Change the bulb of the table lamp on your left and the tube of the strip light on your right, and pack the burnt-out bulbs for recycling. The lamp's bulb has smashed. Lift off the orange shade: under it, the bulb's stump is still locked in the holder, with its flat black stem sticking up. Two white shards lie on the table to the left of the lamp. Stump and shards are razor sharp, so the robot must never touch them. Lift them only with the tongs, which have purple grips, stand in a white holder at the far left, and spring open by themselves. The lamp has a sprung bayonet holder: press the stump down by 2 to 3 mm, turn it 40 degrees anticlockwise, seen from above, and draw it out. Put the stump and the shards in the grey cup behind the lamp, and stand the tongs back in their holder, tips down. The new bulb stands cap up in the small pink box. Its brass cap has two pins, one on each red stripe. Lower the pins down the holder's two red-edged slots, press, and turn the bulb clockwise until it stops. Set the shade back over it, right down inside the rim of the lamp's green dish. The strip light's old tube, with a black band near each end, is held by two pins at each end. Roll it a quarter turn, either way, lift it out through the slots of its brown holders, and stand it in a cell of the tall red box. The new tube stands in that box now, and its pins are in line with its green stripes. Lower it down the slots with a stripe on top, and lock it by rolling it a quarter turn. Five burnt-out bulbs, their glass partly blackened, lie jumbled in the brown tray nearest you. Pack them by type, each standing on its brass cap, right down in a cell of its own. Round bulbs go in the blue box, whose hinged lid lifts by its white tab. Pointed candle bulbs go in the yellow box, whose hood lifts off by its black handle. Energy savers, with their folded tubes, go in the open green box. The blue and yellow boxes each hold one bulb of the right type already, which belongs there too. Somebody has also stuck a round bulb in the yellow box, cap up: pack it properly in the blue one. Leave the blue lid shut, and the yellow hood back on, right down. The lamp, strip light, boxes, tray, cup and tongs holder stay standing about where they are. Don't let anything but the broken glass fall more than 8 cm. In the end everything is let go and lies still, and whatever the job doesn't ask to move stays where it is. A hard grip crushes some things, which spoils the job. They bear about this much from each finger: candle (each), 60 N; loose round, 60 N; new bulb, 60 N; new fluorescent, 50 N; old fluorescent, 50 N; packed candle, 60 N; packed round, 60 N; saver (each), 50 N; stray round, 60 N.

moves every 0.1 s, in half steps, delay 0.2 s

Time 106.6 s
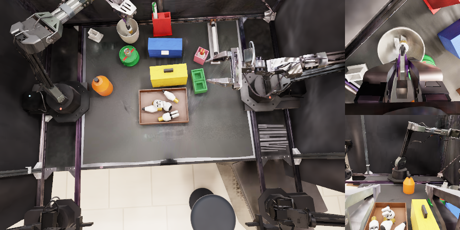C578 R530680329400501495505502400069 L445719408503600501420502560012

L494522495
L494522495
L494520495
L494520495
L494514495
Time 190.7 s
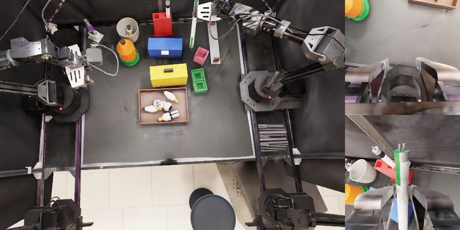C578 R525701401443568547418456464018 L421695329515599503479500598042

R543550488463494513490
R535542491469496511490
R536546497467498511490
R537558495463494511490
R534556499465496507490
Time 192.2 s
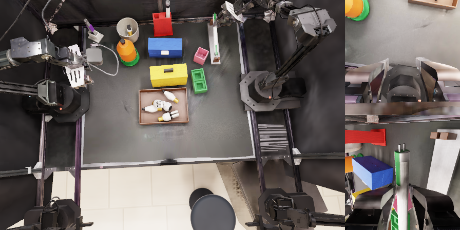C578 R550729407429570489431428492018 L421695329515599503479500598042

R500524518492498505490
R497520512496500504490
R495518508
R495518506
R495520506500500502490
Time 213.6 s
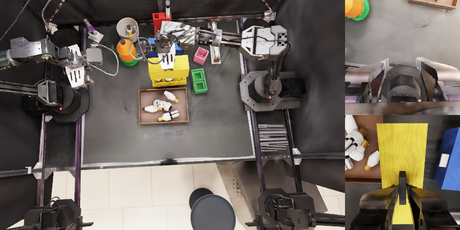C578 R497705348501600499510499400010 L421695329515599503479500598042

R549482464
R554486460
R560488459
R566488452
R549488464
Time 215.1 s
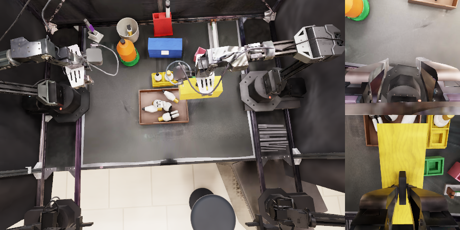C578 R532701321498600499510500401010 L421695329515599503479500598042

R560534457
R545526466
R541534471500498500491
R541548471
R547558466
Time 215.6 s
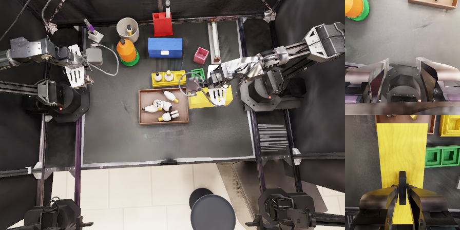C578 R542706314498600499510499400010 L421695329515599503479500598042

R536544473
R534546477
R538556475
R541558471
R534556477
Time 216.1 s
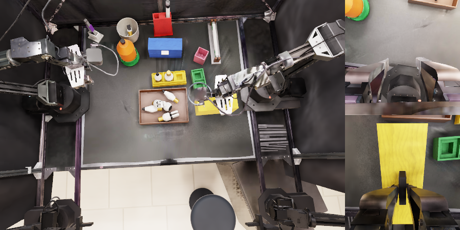C578 R550717307498600499509499400010 L421695329515599503479500598042

R525550484500498496491
R521544490
R517536493
R510534497
R506532499
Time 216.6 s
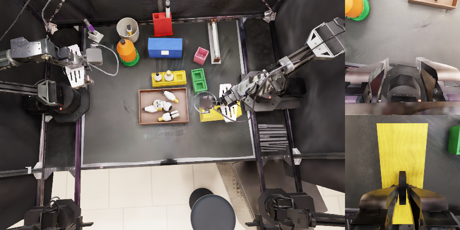C578 R556725303498600498511498401010 L421695329515599503479500598042

R506532503
R506530501
R506526503
R506526503
R504526502
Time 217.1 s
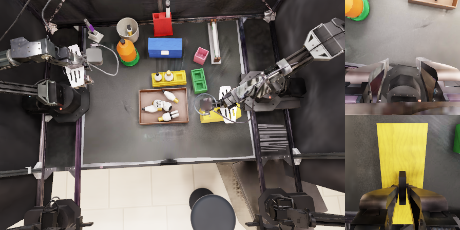C578 R556730303498600498511498401010 L421695329515599503479500598042

R504522502
R504516502
R506512503
R506512503
R506512503
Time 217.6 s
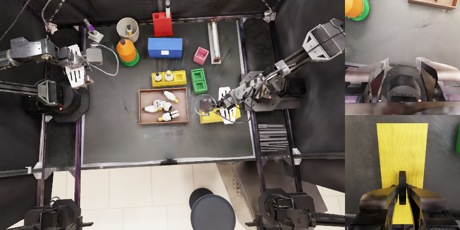C578 R556732302498600498511498401010 L421695329515599503479500598042

R506510503
R504508502
R502504502
hold
hold
R500502500502500498523
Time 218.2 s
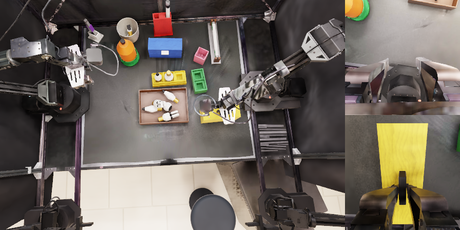C578 R557733303499600498511499401010 L421695329515599503479500598042

R500502500502500498523
R500500502502500500517
hold
hold
hold
hold
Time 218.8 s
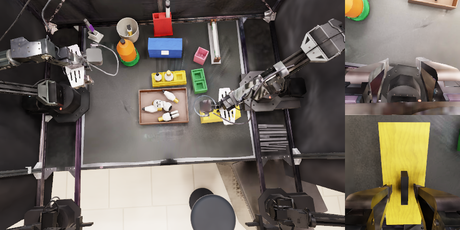C578 R557733302500600499511499401031 L421695329515599503479500598042

R494464499500500502500
R488428499497500506500
R469426513500490504500
R455444532506480501500
R446458550508476497500
R441460555508474495500
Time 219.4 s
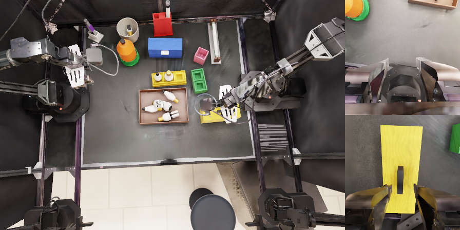C578 R555725305501600502518502402031 L421695329515599503479500598042

R448464546506478497500
R448464546506478497500
R444462549506472495500
R446466546506476497500
R444468549506476497500
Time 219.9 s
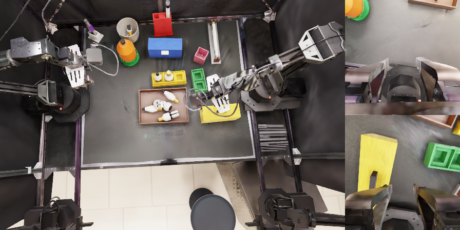C578 R545719317506599510539507408031 L421695329515599503479500598042

R439470553506472497500
R448472548506478497500
R445476552506478497506
R441478555506472497506
R445480552506476497500
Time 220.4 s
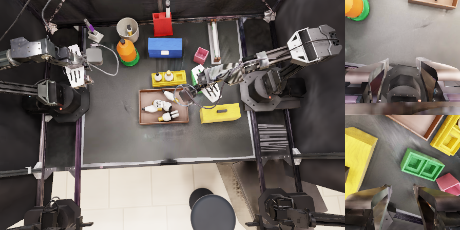C578 R534715327509598517558509419034 L421695329515599503479500598042

R443484553506476497506
R441484555508472497505
R445486552506476499500
R445486555506476499505
R441488559508472497505
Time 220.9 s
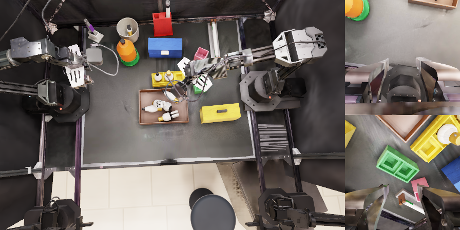C578 R523714339510596525575509434042 L421695329515599503479500598042

R445486553506476499500
R445492555506476499500
R441496559508472497500
R447496552508476499500
R447500552506476499500
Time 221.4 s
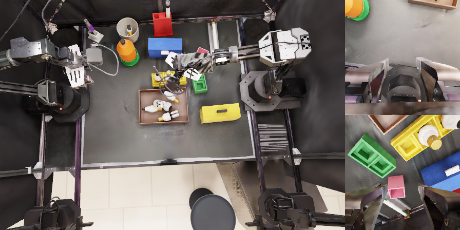C578 R514716349510594532587507451046 L421695329515599503479500598042

R443506555506472499500
R450502550506476501500
R449506552508474501500
R445512555508470499500
R450510550508474499500
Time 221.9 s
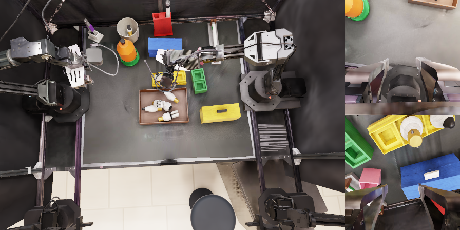C578 R503721361508591540596504473046 L421695329515599503479500598042

R452508548508478499500
R454504544506478501500
R461500537506482503500
R467498535504486502500
R469494529504488504500
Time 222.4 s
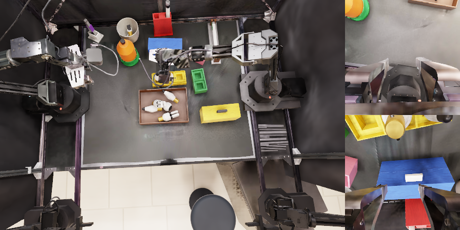C578 R494728370504589546600499492046 L421695329515599503479500598042

R474490526504490504500
R482492519502494504500
R489492511
R493492509
R495494510498500504500
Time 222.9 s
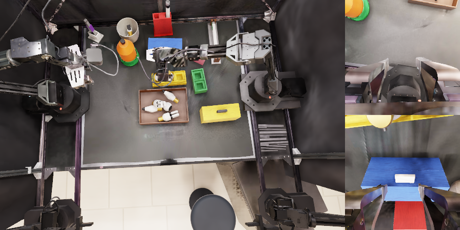C578 R491731373503588547600498499046 L421695329515599503479500598042

R499496510
R501500508
R499494506
R499490506
R501486506
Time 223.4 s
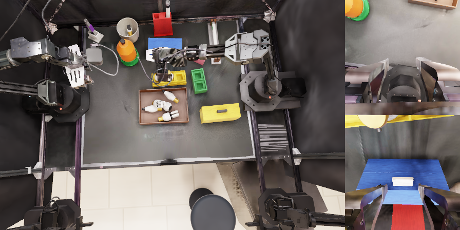C578 R491733374502588547600498499046 L421695329515599503479500598042

R501486506
R501486506
R501486506
R502486504
R500486504
R498484500
R498486500
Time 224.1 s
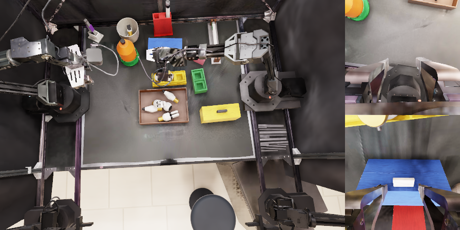C578 R491734374503588547600498499046 L421695329515599503479500598042

R498490500
R500494500
hold
hold
hold
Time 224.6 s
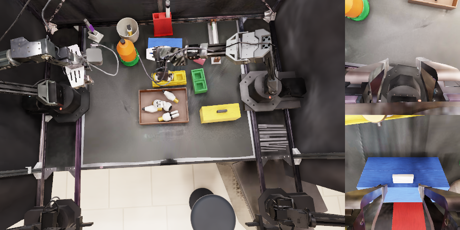C578 R491732375501588547600499499046 L421695329515599503479500598042

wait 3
R500512502
R499522506
R499524506
R501528508
R501530508
R501532506
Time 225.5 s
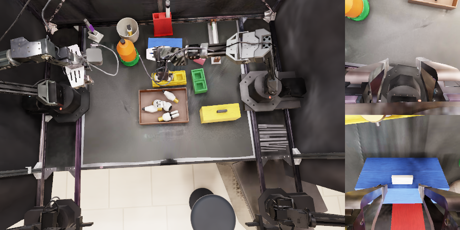C578 R490733375500589546600501499046 L421695329515599503479500598042

R503530506
R503532506
R503532506
R504530504
R504524504
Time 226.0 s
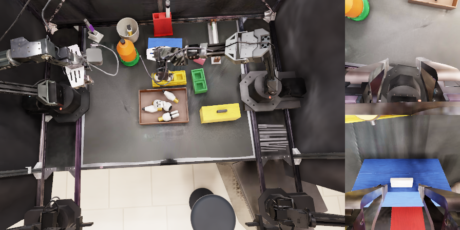C578 R490736376500589546600501499046 L421695329515599503479500598042

R504520502500502496496
R504520502
R504520502
R504518502
R502512502
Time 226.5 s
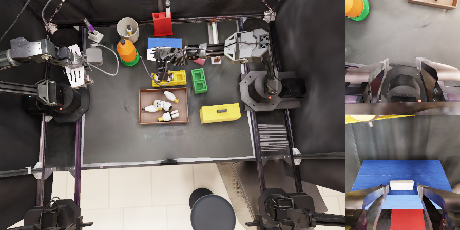C578 R490737376500589547600500499043 L421695329515599503479500598042

R502508502
R500502500500500500495
R500500500500500500495
R500500500500500500495
R500500500500500500495
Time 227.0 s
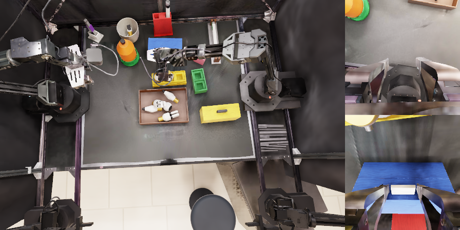C578 R491739377501588547600499499039 L421695329515599503479500598042

R500500500500500500495
R500500500500500500495
R500500500500500500495
R500500500500500500495
R500500500500500500509
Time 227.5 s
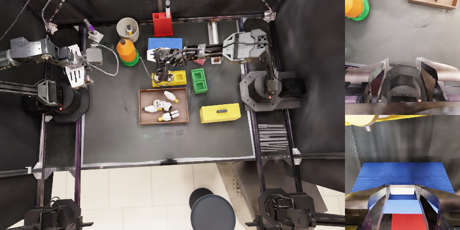C578 R491739377501588547600499499036 L421695329515599503479500598042

hold
hold
hold
R494480499494500505500
R488462499489502509500
R488452503487502509500
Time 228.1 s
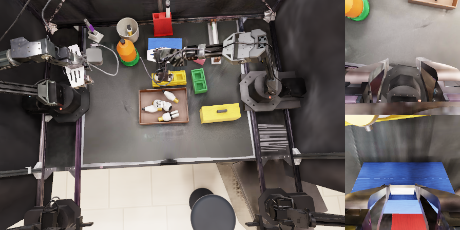C578 R491739376501589546600499499036 L421695329515599503479500598042

R489444507487500507500
R489440513487500509500
R488440517487500509500
R488446521487500507500
R490452523485500507500
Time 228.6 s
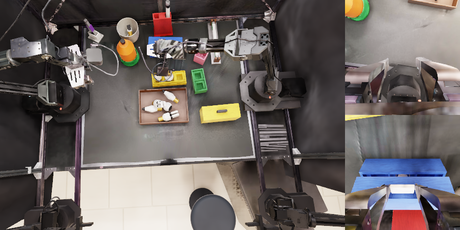C578 R491734379502593537600499498036 L421695329515599503479500598042

R492460527486500505500
R491466529486500505500
R491468531486500505500
R491476529486500505500
R491478531486500505500
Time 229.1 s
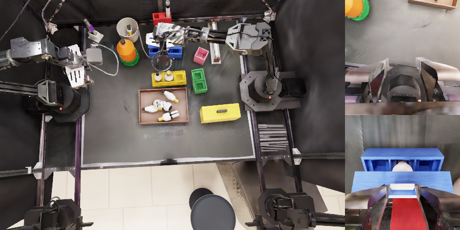C578 R491728385501596526600500498036 L421695329515599503479500598042

R491480533486498503500
R491484533486498503500
R493486536486500503500
R493490536486500505500
R491492535486500505500
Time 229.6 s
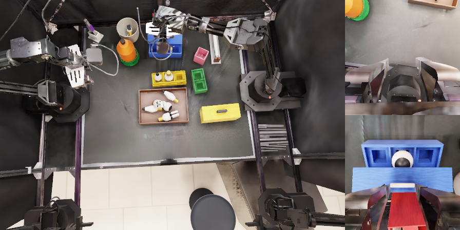C578 R491726392501599516600500499036 L421695329515599503479500598042

R493498530488500503500
R492500523490498503500
R492502519490498503500
R492502517490498503500
R493500511492498503500
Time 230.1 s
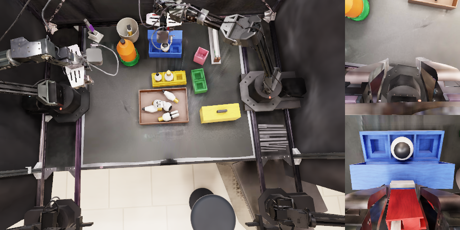C578 R491726399500600508600500498036 L421695329515599503479500598042

R495500506494498501500
R496502504
R499504508496498500500
R499508508
R499506506496498498500
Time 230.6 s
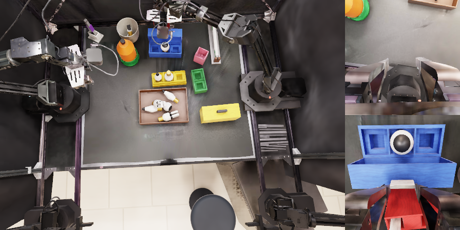C578 R491727402500600504600500498036 L421695329515599503479500598042

R502504502
hold
R496498496
R496498496
R496498496
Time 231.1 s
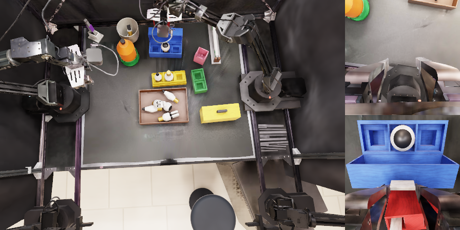C578 R491728404501600503600499498036 L421695329515599503479500598042

R496498496
R496498496
R496498496
R496498496
hold
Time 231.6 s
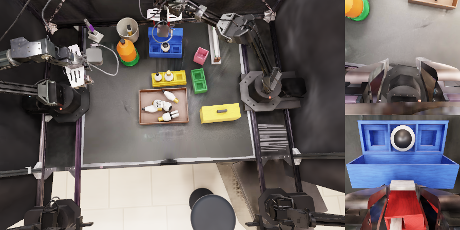C578 R491728403501600502600499498036 L421695329515599503479500598042

R498500498500500502514
R498500498500500502514
R500498500500500502509
hold
hold
hold
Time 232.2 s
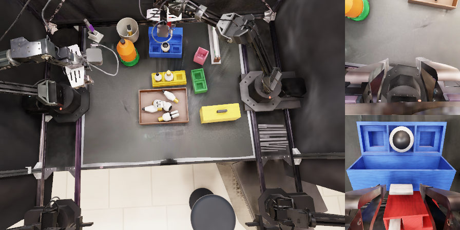C578 R491728403501600502600499499050 L421695329515599503479500598042

R502496502
R500470500
R500446500
R497426494
R495418486505498506500
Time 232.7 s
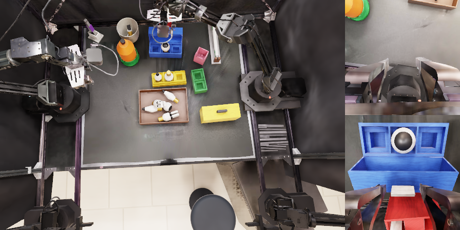C578 R492727403502600501600498499050 L421695329515599503479500598042

R499444460506496505500
R502468434504494504500
R503490442
R503494436502496500500
R508498430502496500500
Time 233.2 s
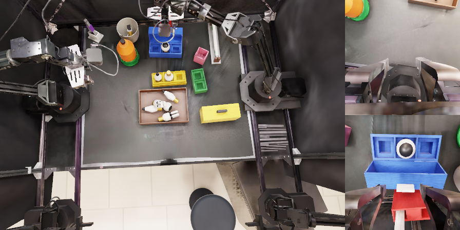C578 R492718395501600502600499501050 L421695329515599503479500598042

R507496420504494500500
R504496412504494500494
R506500412504494500494
R507500416502494500500
R507500416502494500500
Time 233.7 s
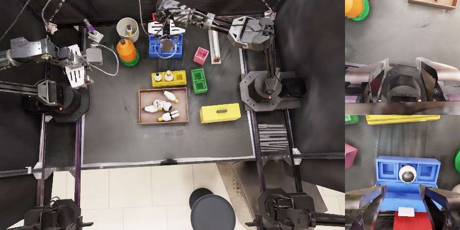C578 R494719378501600503600498504045 L421695329515599503479500598042

R507502416502494500500
R505502418504494500500
R505502420502494500500
R504502430
R505502440502496500500
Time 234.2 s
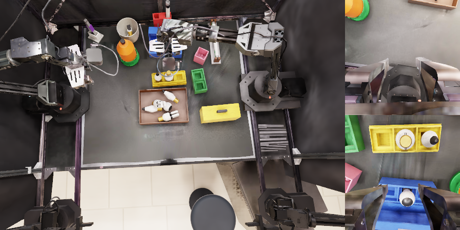C578 R496719360501600504600498509045 L421695329515599503479500598042

R504506452
R503510462502496500500
R501510470
R500514482
R497514490
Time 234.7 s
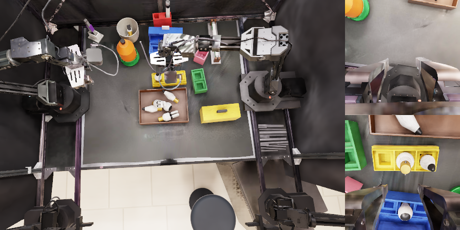C578 R496721350501600505599498511045 L421695329515599503479500598042

R497516494498500500500
R497520494
R497524492
R497526492
R499522494
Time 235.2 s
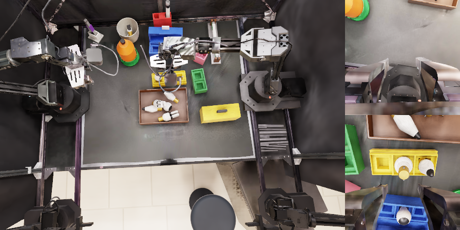C578 R496722349499600504599500512045 L421695329515599503479500598042

R499520494
R501520494
R501518494
R501518494
R501518494
R501514494
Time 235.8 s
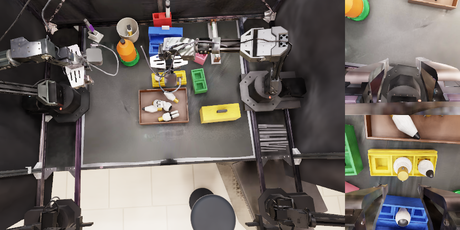C578 R496724349500600504599500512045 L421695329515599503479500598042

R500506496
hold
hold
hold
hold
